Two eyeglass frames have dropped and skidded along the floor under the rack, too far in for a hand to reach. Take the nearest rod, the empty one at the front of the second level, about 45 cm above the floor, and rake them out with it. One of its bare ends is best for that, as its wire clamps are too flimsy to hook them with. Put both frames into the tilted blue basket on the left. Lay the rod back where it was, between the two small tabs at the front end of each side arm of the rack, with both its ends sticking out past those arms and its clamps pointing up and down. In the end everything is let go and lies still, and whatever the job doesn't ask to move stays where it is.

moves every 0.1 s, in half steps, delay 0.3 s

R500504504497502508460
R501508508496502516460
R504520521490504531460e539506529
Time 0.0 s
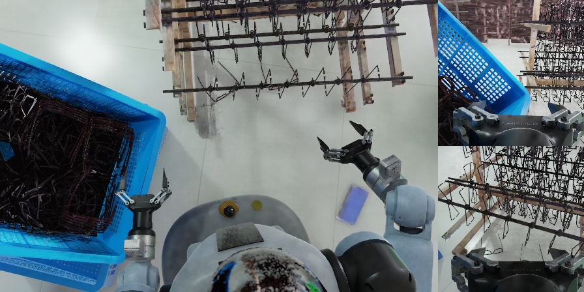C581 R581741306464558573590499545104e600704161 L448741278496526596600500504104e460688122

R507530529485506542476e551510541
R510540531480508548489
R510540533481510554500
R510540537481510556500e532524552
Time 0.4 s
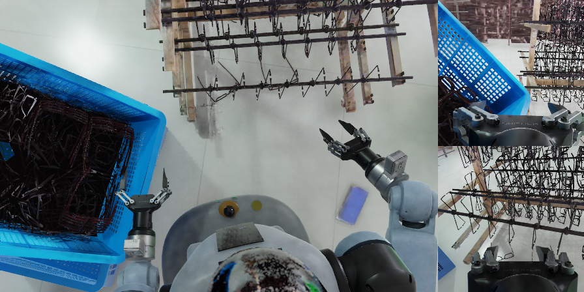C581 R580743309456555571589517543061e603706165 L448741278496526596600500504104e460688122

R510542537479510556500e544510552
R512546534480508552500
R510546533479508554500
R510544535479510556500e548500556
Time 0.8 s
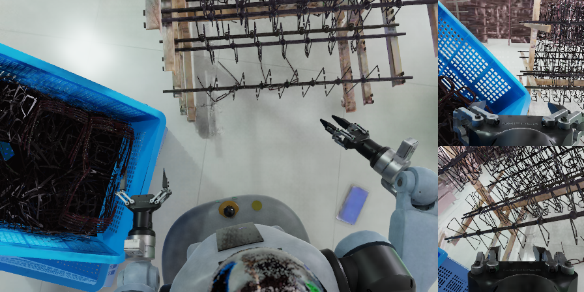C581 R580749315440543567576555533054e609711175 L448741278496526596600500504104e460688122

R510548533479508554500e547498558
R508550531479508554500
R510548533479508554500
R506546535479508554500e537498573
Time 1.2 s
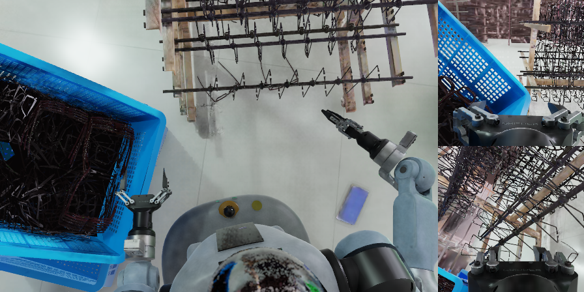C581 R580755322429525566549585520054e617713186 L448741278496526596600500504104e460688122

R506546535478508552500e543492580
R483540542484504532500
R459528551490502515500
R460504548499502508500
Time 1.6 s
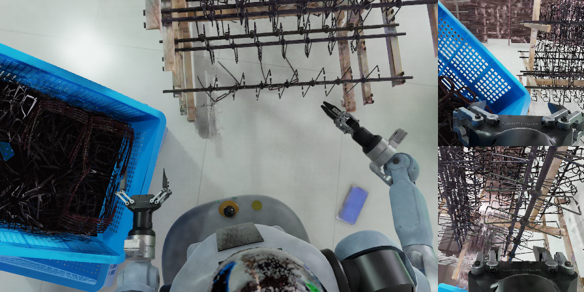C581 R581761330427504568512599506054e623714199 L448741278496526596600500504104e460688122

R468500530e514496534
R486502514e523484523
R494504501
hold
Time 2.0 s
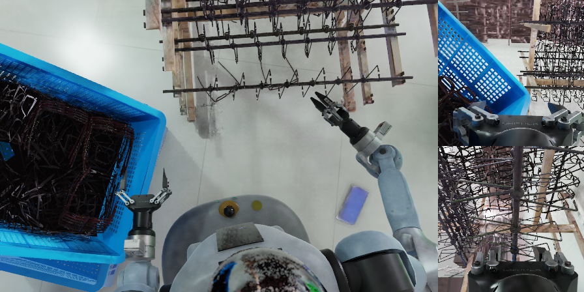C581 R575765338428499570500600501054e623717209 L448741278496526596600500504104e460688122

hold
hold
R491500509
R480498518
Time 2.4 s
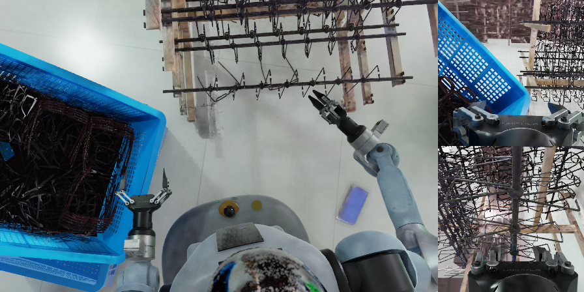C581 R574766339428500569500600501054e625716211 L448741278496526596600500504104e460688122

R462494534e507498529
R449494542e507498541
R447494542
R453496539
R468496528
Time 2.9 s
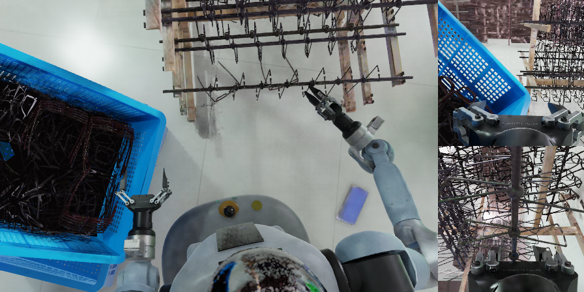C581 R570766344429500570500600500054e625716214 L448741278496526596600500504104e460688122

R480500518e515488528
R491502509498502500460e521482523
R494502501498498498460
R494498497500498500460
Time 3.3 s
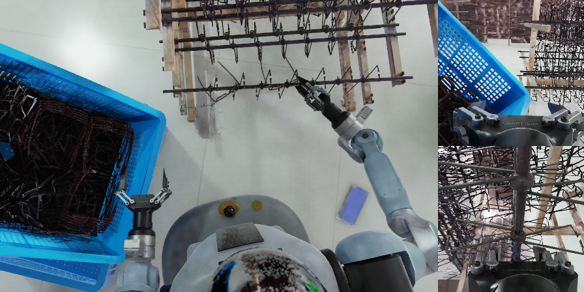C581 R562765351428499570500600501054e624718220 L448741278496526596600500504104e460688122

R498498498500500500476
R500500500500500500489
R500502500500500500492
R500502498500500500492
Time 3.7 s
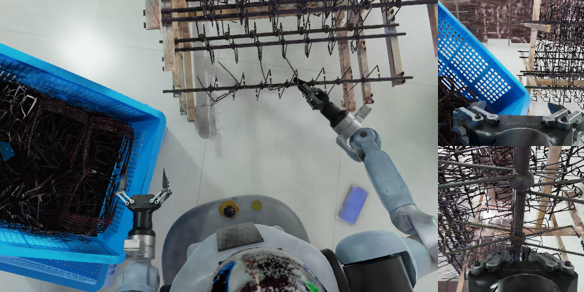C581 R561765351428500570500600500011e626716223 L448741278496526596600500504104e460688122

R500502498500500500492
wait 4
R500492500
R500482500
R502458498
R506436499e545452495
R549440476504508502492e557434477
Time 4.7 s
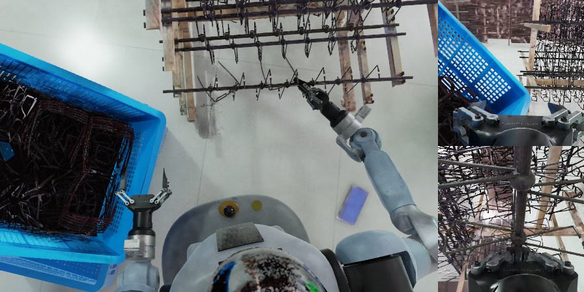C581 R561765351428500570500600500010e627715222 L448741278496526596600500504104e460688122

R583464448504512500492
R599490429500516500492
R605486434500518500492
R587484450505516493492
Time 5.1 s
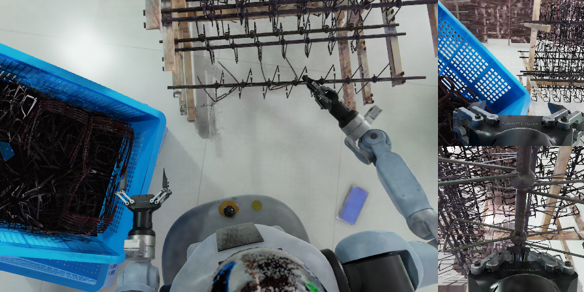C581 R568757348431500573501600500010e634706219 L448741278496526596600500504104e460688122

R565490462506514485492
R532492484509510475492
R510494497510508467492
R495494507511506463492
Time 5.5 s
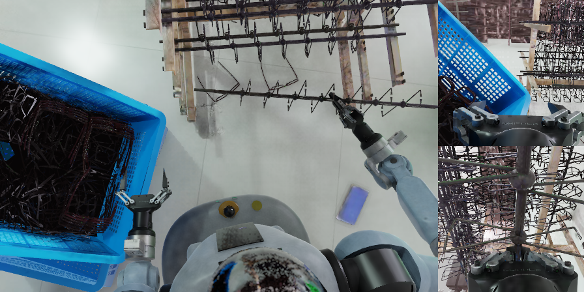C581 R588758336441503581506600500010e640695207 L448741278496526596600500504104e460688122

R491494509513506463492
R486494512513504463492
R488496513513506461492
R488494517513506461492e497500492
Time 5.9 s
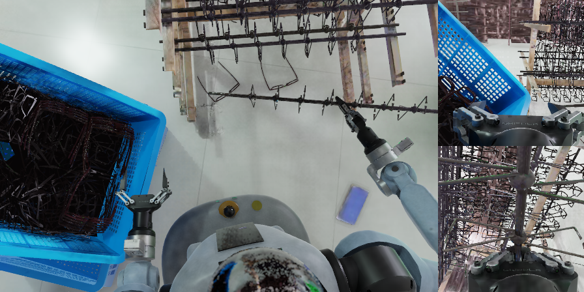C581 R592760334449513585531595504010e642690203 L448741278496526596600500504104e460688122

R486494516511506463492e495506493
R485494520513506463492
R485492524513506461492
R482496528513506461492
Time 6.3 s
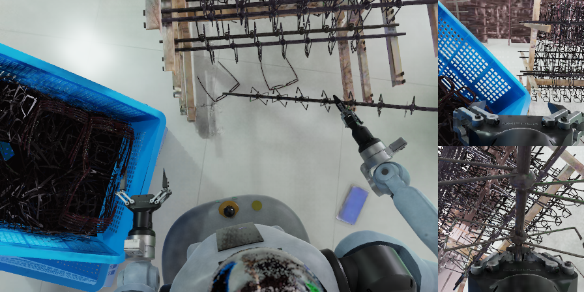C581 R592763337458522588558581508010e642689202 L448741278496526596600500504104e460688122

R480492532513506463492
R480492534513506463492
R480492536513506461492
R481490540513506463492
